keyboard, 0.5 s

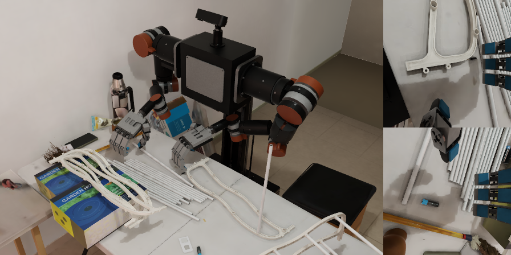R -301 1289 1699, -8 97 21, 90 -2 43, 54, tips -99 -59 140, -111 -128 142, -84 -144 139, -56 -159 135. L -12 1318 1682, 9 100 5, -49 8 -87, 91, tips -102 51 143, -126 158 144, -99 175 142, -67 186 140. Camera 1380, 0 56 83, 100 0 0

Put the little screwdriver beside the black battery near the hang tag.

R> a31 f23 w83 i14 q11 j22 middle -1 -1 0
